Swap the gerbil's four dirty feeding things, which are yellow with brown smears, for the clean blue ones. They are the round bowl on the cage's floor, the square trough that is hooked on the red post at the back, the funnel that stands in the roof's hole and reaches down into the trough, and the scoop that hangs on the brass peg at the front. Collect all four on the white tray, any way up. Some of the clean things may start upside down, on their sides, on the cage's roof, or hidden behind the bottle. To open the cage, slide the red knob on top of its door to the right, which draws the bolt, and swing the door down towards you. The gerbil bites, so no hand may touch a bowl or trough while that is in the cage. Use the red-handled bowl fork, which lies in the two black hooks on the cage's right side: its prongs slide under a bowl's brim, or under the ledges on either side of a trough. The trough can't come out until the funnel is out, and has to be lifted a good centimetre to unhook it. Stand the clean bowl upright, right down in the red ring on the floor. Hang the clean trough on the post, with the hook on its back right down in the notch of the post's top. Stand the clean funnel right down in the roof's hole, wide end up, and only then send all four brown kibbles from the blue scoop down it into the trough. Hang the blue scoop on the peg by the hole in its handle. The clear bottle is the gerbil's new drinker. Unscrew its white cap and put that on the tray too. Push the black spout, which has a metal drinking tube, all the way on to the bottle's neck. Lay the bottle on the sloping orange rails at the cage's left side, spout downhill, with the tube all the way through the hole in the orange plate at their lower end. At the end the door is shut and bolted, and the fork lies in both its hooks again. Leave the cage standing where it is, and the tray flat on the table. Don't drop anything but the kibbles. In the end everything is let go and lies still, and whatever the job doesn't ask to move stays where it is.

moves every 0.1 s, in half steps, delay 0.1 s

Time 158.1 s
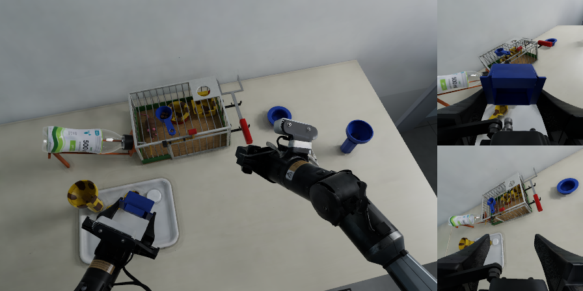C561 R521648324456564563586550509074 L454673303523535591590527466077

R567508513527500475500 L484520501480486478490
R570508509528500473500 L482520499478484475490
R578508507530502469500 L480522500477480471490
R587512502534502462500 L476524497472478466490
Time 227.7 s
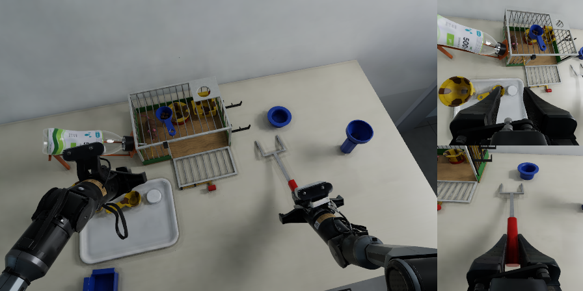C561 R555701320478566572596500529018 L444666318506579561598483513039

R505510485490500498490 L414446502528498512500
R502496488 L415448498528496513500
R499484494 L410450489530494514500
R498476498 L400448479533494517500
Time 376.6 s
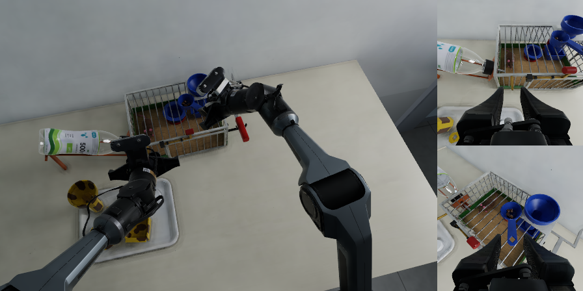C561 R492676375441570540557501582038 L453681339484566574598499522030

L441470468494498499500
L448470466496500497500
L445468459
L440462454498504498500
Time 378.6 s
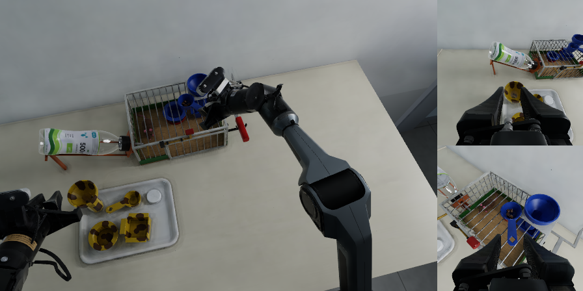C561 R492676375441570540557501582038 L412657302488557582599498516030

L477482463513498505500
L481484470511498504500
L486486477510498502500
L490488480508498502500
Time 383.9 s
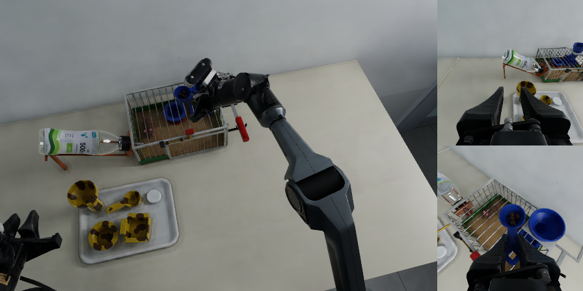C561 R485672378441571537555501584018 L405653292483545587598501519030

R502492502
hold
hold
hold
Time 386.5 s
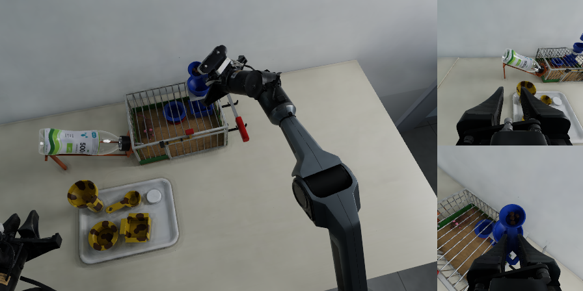C561 R494667393445560558562483576018 L405653292483545587598501519030

R507514505
R506510503
R502506502
hold
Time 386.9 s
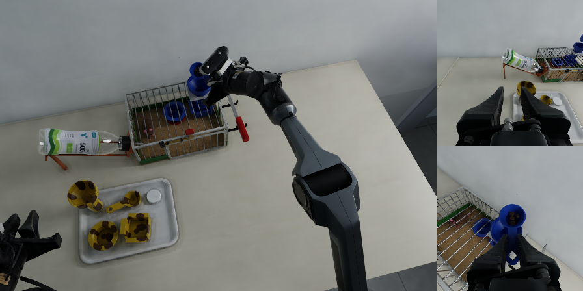C561 R495669393445560558563483576018 L405653292483545587598501519030

hold
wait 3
R500498500503500496490
R502496500503498493490
R506494503510496481490
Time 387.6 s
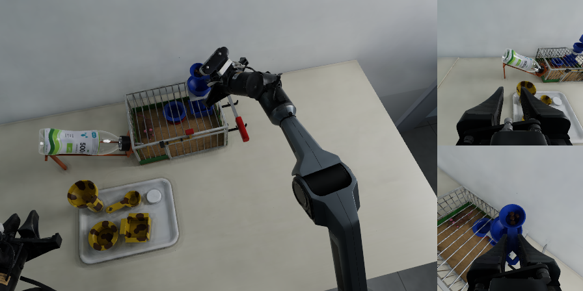C561 R495670394446561558563483576018 L405653292483545587598501519030

R507494503513492472490
R507494503515490464490
R508496502516490460490
R502498500516488460490
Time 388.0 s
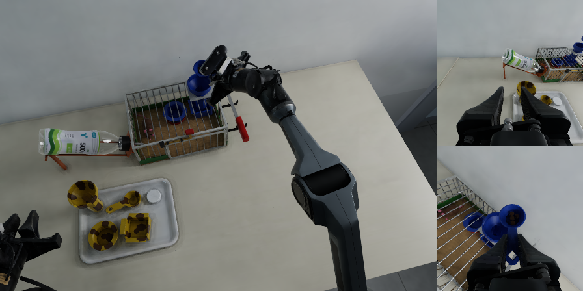C561 R498668396453563562557468576018 L405653292483545587598501519030

R502498500516488460490
R502498500516488460490
R504496503516488458490
R504496503518486459490
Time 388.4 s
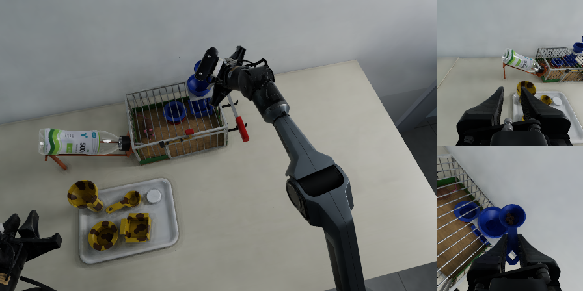C561 R498667396462566565544451576018 L405653292483545587598501519030

R502494502518486459490
R502496502518486459490
R502494502518486459490
R500494502518486459490
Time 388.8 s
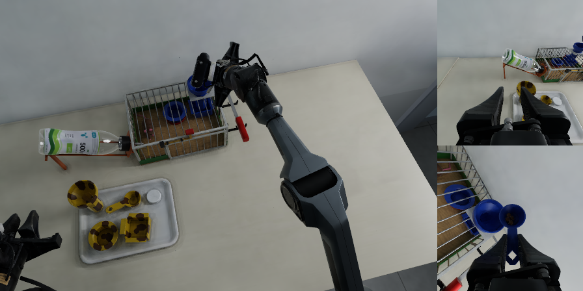C561 R499666397470566569525436573018 L405653292483545587598501519030

R500494502518484459490
R498496502520484461490
R496496501520484461490
R494494501520484461490
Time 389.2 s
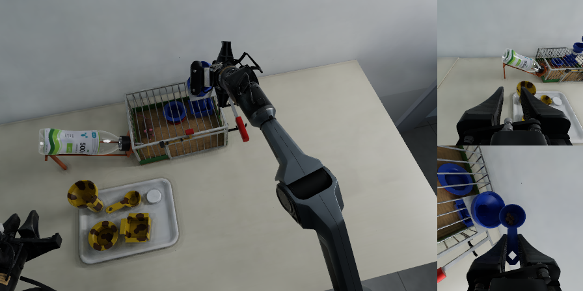C561 R499666398478565573504426568018 L405653292483545587598501519030

R494488501522484461490
R490486498522482461490
R490486498522482461490
R488480498524482462490
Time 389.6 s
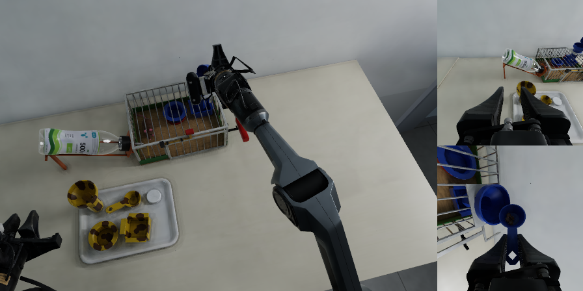C561 R499667398484562577482422560018 L405653292483545587598501519030

R489478496523482464490
R487478495523482464490
R487476495523480464490
R487474493523480464490
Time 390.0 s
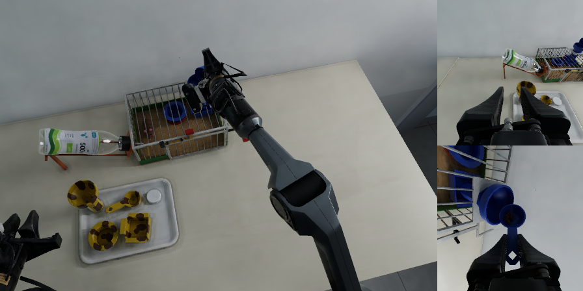C561 R497667398487557581461422548018 L405653292483545587598501519030

R487474493523480464490
R485474493523480464490
R485474491521480463490
R483474491521480463490
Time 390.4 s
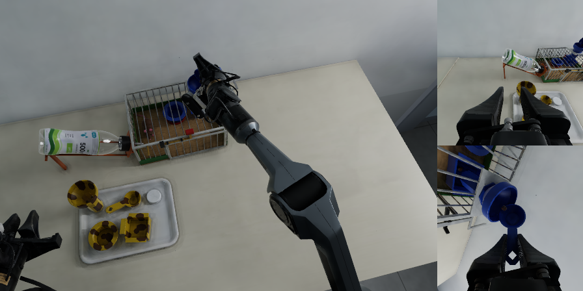C561 R495666397488550586442427535018 L405653292483545587598501519030

R483474491523480464490
R483476491523478464490
R484478489523478466490
R484478489521480467490
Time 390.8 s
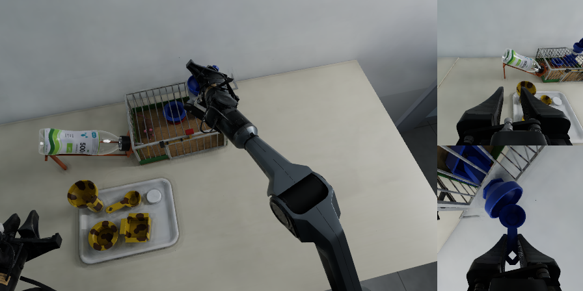C561 R494665397487544589425437520018 L405653292483545587598501519030

R486478489520480469490
R488478490517484475490
R489478492514488482490
R491480492510494490490
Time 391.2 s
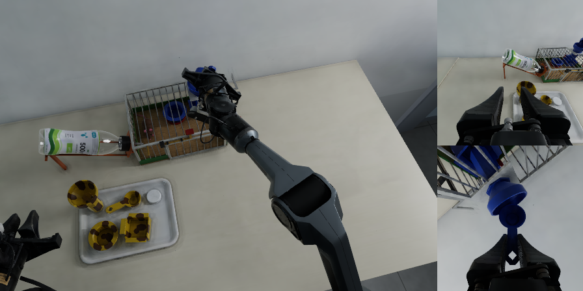C561 R493665396484538591414449506018 L405653292483545587598501519030

R493482493507498495490
R495482493
R495484495
R497484495
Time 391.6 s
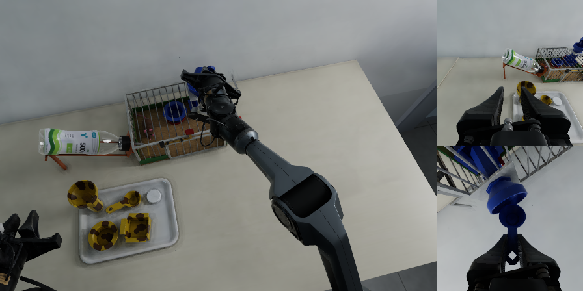C561 R492664396483537591413452503018 L405653292483545587598501519030

R499486496
R498492498
hold
hold
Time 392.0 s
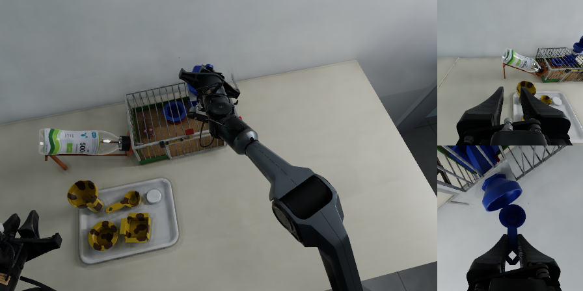C561 R491662395482535592413451502018 L405653292483545587598501519030

hold
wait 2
R506494489498502502490
R508488477495504503490
R513480452489508506490
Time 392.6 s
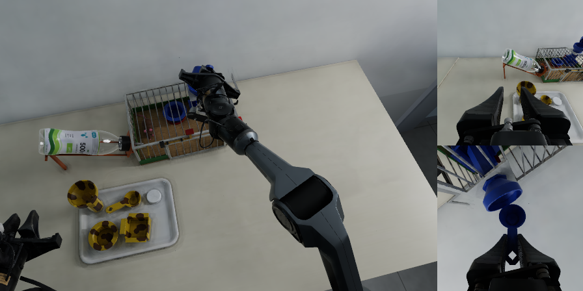C561 R492662394483536592412452502018 L405653292483545587598501519030

R515476432486510508490
R513478431487508506490
R512486427485506501490
R511496421484504499490
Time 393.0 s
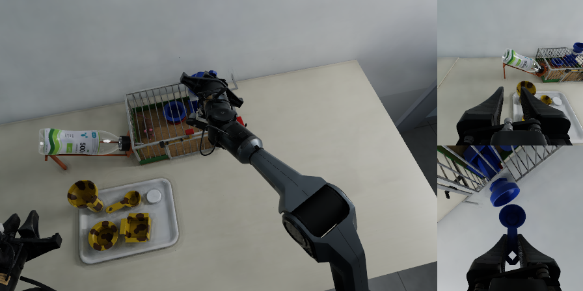C561 R494657384486541590414449509018 L405653292483545587598501519030

R513502419482502497490
R510508418483500495490
R504512415483496491490
R502516417484494489490
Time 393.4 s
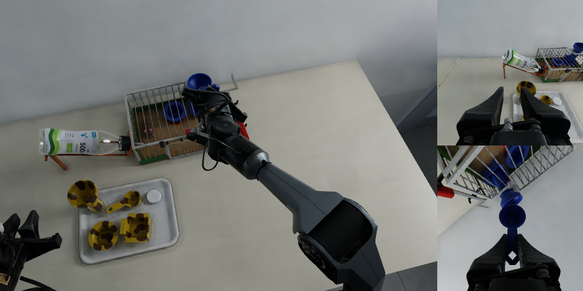C561 R496656371488548587413452515018 L405653292483545587598501519030

R491524417485490485490
R487530418485488483490
R485534420487486483490
R473538426488482479490
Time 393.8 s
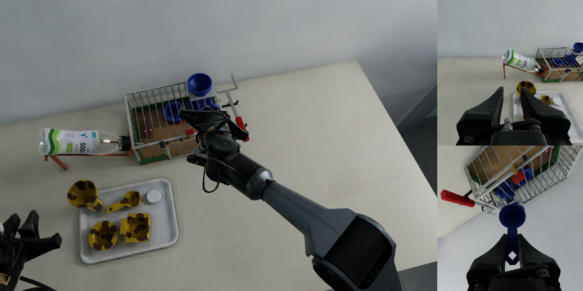C561 R495658357488556582409461513018 L405653292483545587598501519030

R465542430488480477490
R461542438490480478490
R454544444490478478490
R446548453492476478490
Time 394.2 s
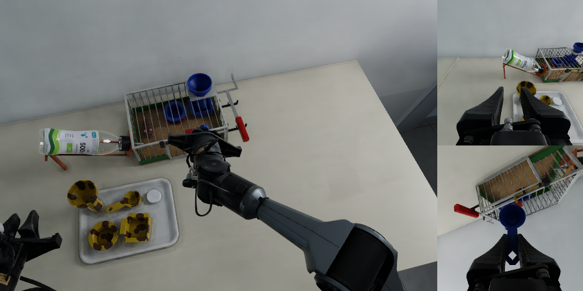C561 R488664344485562577404473503018 L405653292483545587598501519030

R443552459492476478490
R435558467492478478490
R430558474494480478490
R431554479494482480490
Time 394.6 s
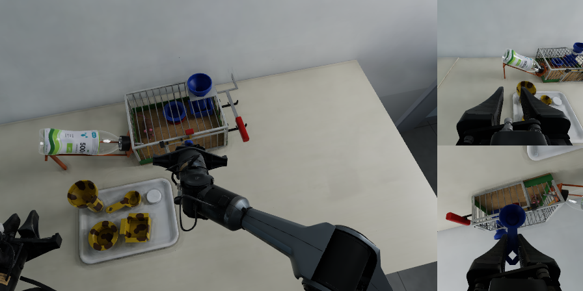C561 R480670339483565574402483493018 L405653292483545587598501519030

R430558483495482483490
R429560486495484483490
R431560489495484485490
R438560494495488485490
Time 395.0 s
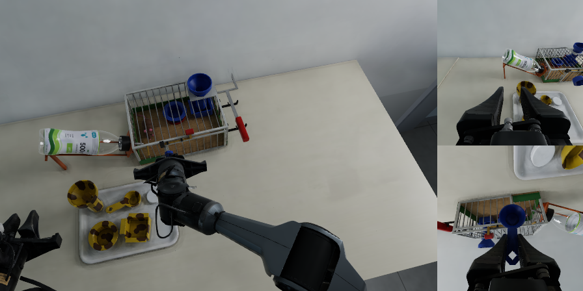C561 R466679335482568571402493482018 L405653292483545587598501519030

R447554498494490487490
R457548500496494489490
R467542502496494491490
R473538501495496493490
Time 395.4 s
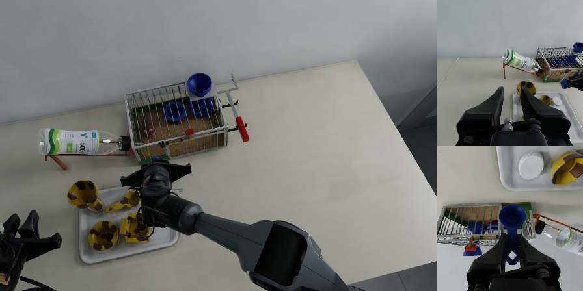C561 R459686335482570569403497478018 L405653292483545587598501519030

R478532500497496493490
R483526503497498495490
R488522508
R490520510
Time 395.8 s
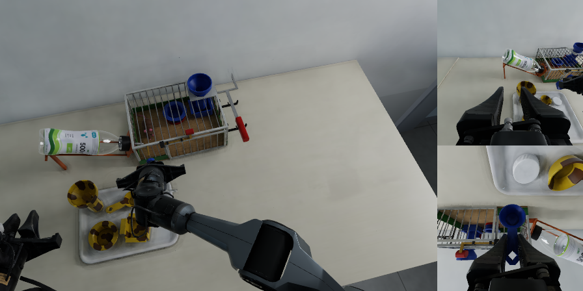C561 R456689336483571569403499477018 L405653292483545587598501519030

R491520513
R495518515
R499516516
R503516515
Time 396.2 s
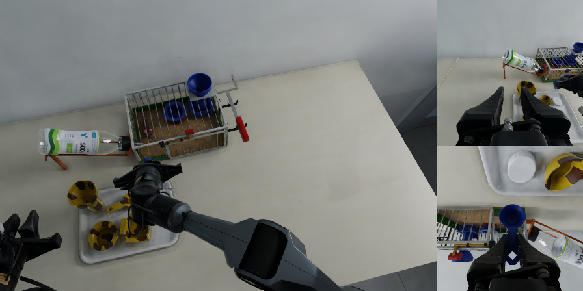C561 R454690337482571569403499476018 L405653292483545587598501519030

R504514511
R505514507
R505512507
R505514507
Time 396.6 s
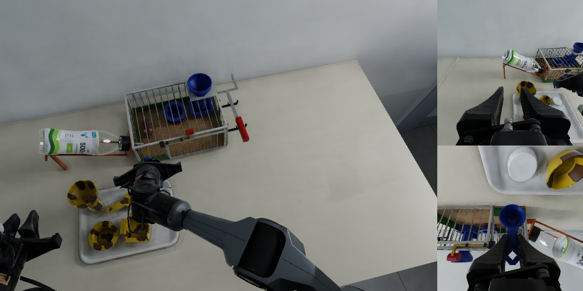C561 R454690338482571569403499476018 L405653292483545587598501519030

R505514507
R503510505
R502506502
hold
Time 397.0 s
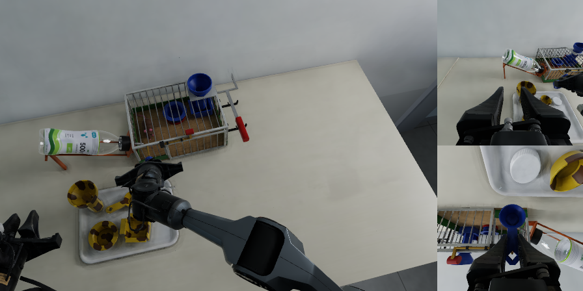C561 R454692338483572568403500476018 L405653292483545587598501519030

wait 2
R500500502
R499502504
R500502510
R499504514500500498490
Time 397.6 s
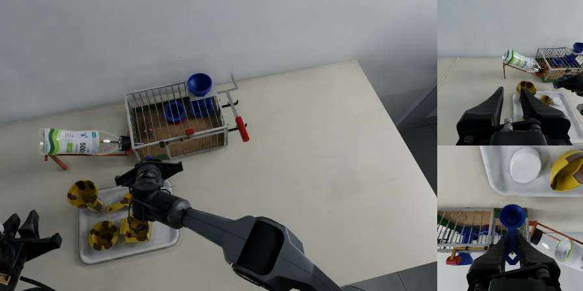C561 R454692339483572568403500476018 L405653292483545587598501519030

R497504518
R497504518
R498502510
R500502510
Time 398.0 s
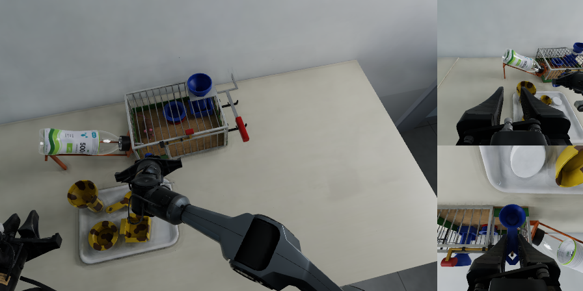C561 R453692342484572568403500476018 L405653292483545587598501519030

R498502510
R498502510
R500502508
R501502504
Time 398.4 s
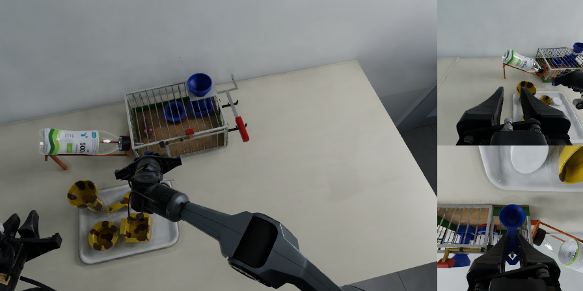C561 R453693343484572568403501476018 L405653292483545587598501519030

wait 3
R500500502
R499500504
R498502508
R498504512
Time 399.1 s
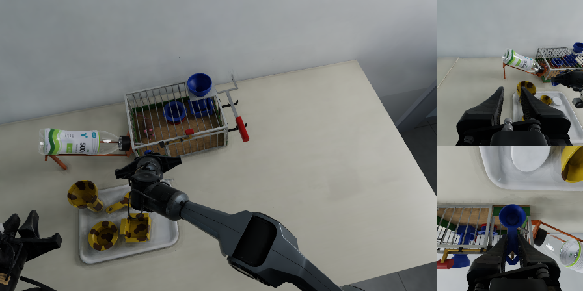C561 R453693344484572568403501476018 L405653292483545587598501519030

R498504510
R498504508
R499502504
hold
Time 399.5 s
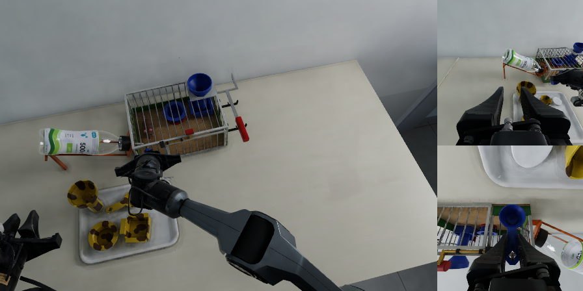C561 R453694345484572568403501476018 L405653292483545587598501519030

R500500500500500500518
R500500500500500502518
R500500500500500500512
hold
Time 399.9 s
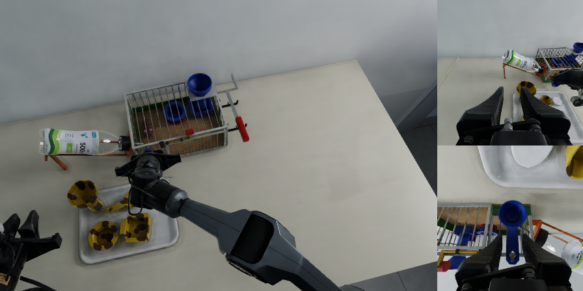C561 R453694346484572568403501476034 L405653292483545587598501519030

hold
hold
hold
hold
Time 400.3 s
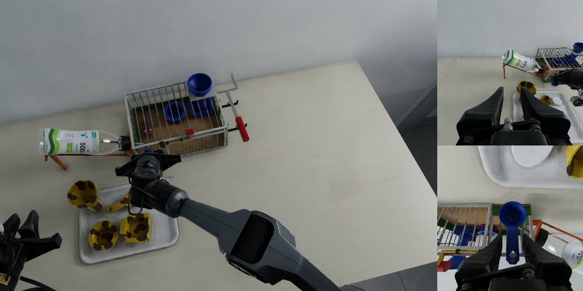C561 R453694346484572568403501476034 L405653292483545587598501519030

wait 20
R503492493
R505482483
R513458462499502504500
R519434445499504506500
R530430459495512517500
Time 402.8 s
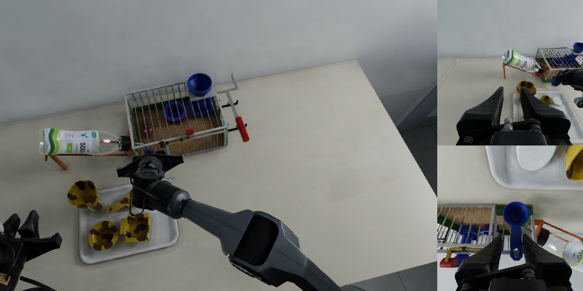C561 R455691343485572567403501477034 L405653292483545587598501519030

R536438480491520525500
R546454503488528532500
R554464514487532534500
R557466519487534536500
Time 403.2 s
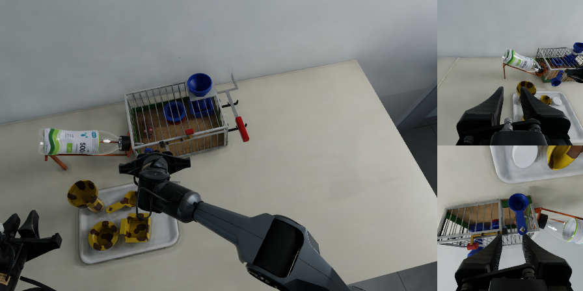C561 R462681340484574566401486491034 L405653292483545587598501519030

R553464518487532538500
R552464514488532541500
R551464512488532541500
R551464510488532541500
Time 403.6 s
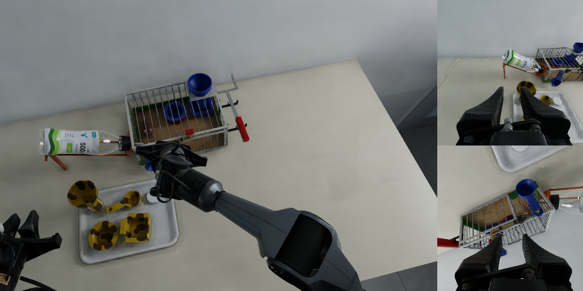C561 R471676343483575564405470509034 L405653292483545587598501519030

R551466508489532539500
R552466506491532539500
R552466506491532539500
R552468504490532541500
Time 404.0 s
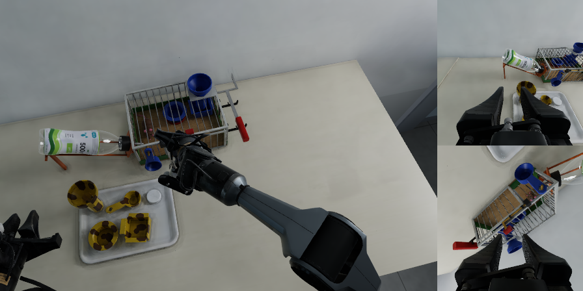C561 R480671344481575563416454529034 L405653292483545587598501519030

R552468504490534541500
R553468502490534541500
R551470500490534541500
R551470498492532541500
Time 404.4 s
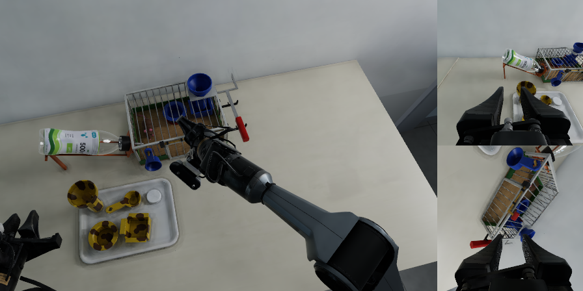C561 R490666345478575563434441547034 L405653292483545587598501519030

R552470496492532541500
R550472495492532541500
R550472493492534541500
R550474493492534541500
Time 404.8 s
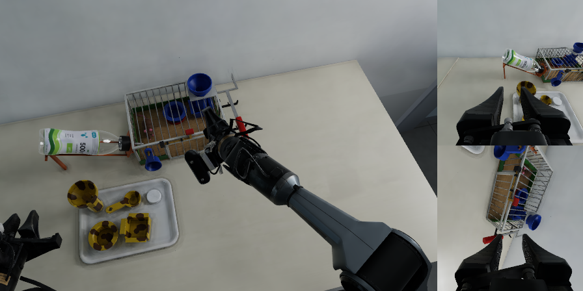C561 R499662345476573564457433561034 L405653292483545587598501519030

R551474491494534540500
R549474491494534540500
R549474489494532542500
R549476487494532542500
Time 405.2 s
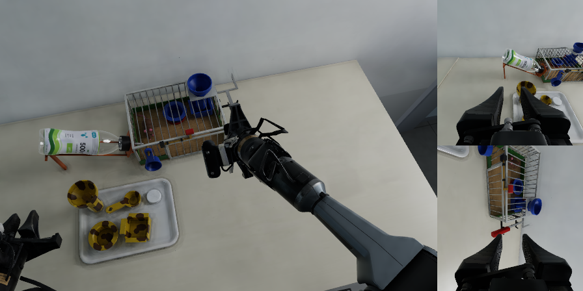C561 R509659343475571566484430569034 L405653292483545587598501519030

R549478487496532542500
R547480487496534542500
R547480487496534542500
R546480484496534542500
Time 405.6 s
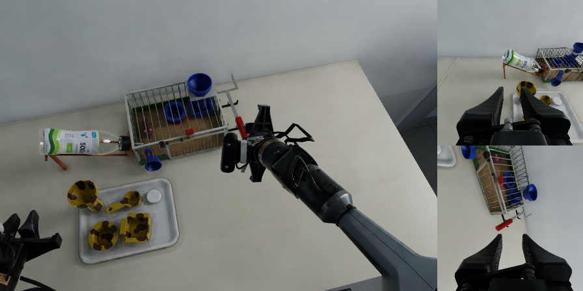C561 R519656341474568569515433572034 L405653292483545587598501519030

R546480482498534542500
R546482482498532542500
R546482482498532542500
R544484482500532543500
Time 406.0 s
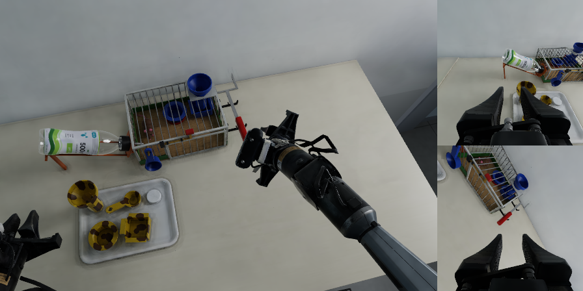C561 R526654338474565571539439569034 L405653292483545587598501519030

R544486482500532543500
R545486480500534543500
R545486480500532543500
R543488480502532543500
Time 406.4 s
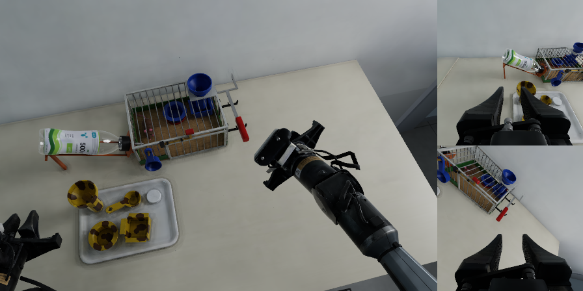C561 R535653334474561575563451561034 L405653292483545587598501519030

R543490478502532543500
R541490477502532543500
R543492478502532543500
R539492479504532542500
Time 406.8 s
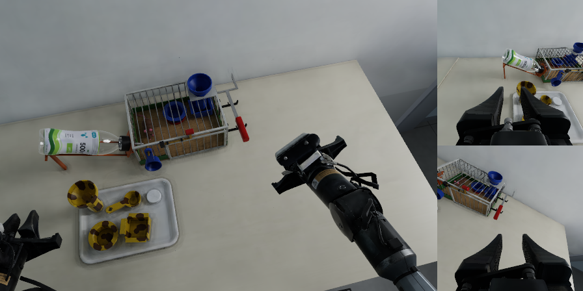C561 R542652330476556579582467547034 L405653292483545587598501519030

R534494480505528538500
R527494485504522531500
R525494488506516523500
R518494491506514522500
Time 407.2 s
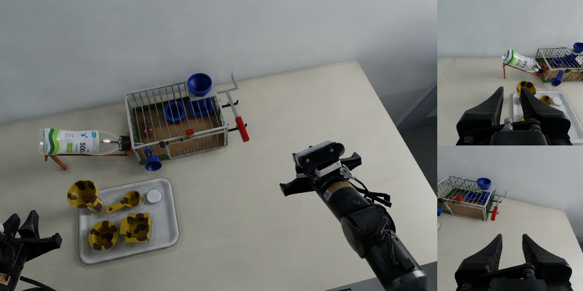C561 R548652326479552583594486532034 L405653292483545587598501519030

R516494493507512518500
R516494493505512517500
R513492494505512515500
R513494494505510515500
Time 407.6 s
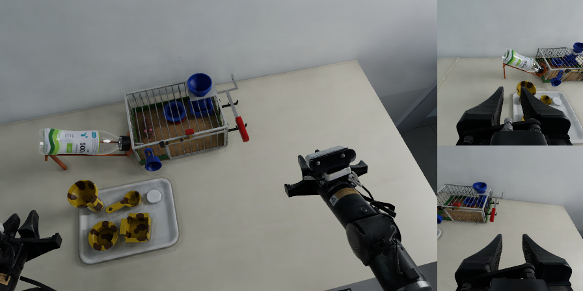C561 R551653325480550584596492527034 L405653292483545587598501519030

R514494492505510515500
R511494496505506507500
R504494499505504505500
R502494500506502503500
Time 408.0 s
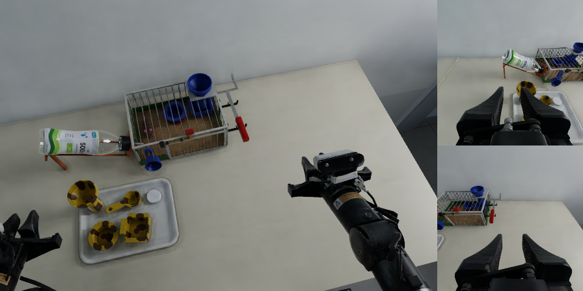C561 R552653324481548585598499522034 L405653292483545587598501519030

R502494500
R500492502
R500492502
R500494502
